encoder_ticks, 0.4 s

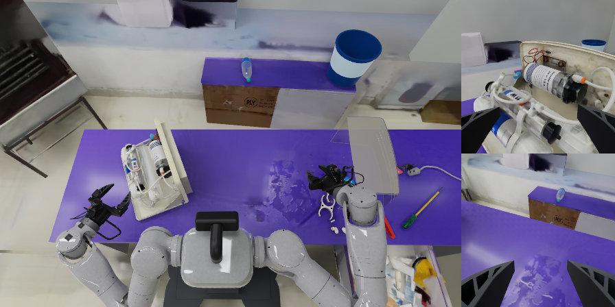R joints -6 44 27 -131 88 46 33, 301 -363 357, 75 31 -58, 39 -92 0, 53. L joints 131 -73 -165 -123 -35 30 -74, 255 416 253, 89 -38 -26, -40 -92 -1, 90. Camera -120 -36 1304, 46 0 -89, 1 -100 1
1977,2554,2361,560,3047,2569,2428,53,3540,1219,172,651,1655,2385,1209,90

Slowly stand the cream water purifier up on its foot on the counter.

1906,2528,2415,539,3133,2560,2339,52,3590,1246,156,659,1597,2372,1238,90
